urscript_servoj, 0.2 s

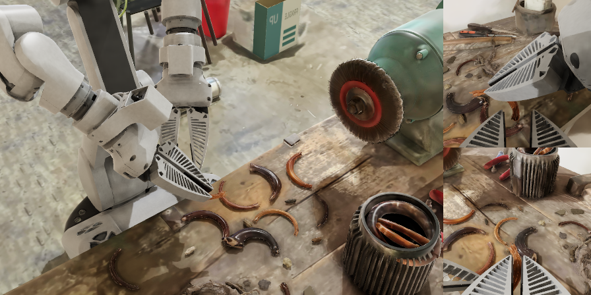R joints -39 -53 -13 -115 32 -55 34, 582 -165 99, 49 53 -70, 74 -68 0, 11. L joints 35 9 44 -119 -51 66 44, 521 -162 97, 64 -43 -63, -55 -83 0, 32. Base. Camera 1091 -493 770, -59 43 -69, 58 81 0
servoj([-0.6884, -0.9191, -0.2197, -2.0026, 0.5655, -0.9588, 0.5948]) # right
rq_move(233) # right
servoj([0.6168, 0.1581, 0.7724, -2.0764, -0.8906, 1.1551, 0.7758]) # left
rq_move(186) # left
set_base([0.000, 0.000, 0.0000])

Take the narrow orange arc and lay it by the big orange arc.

servoj([-0.6926, -0.9193, -0.2126, -2.0151, 0.5704, -0.9689, 0.5901]) # right
rq_move(240) # right
servoj([0.6003, 0.1758, 0.7874, -2.0752, -0.9274, 1.1339, 0.8004]) # left
rq_move(183) # left
set_base([0.000, 0.000, 0.0003])
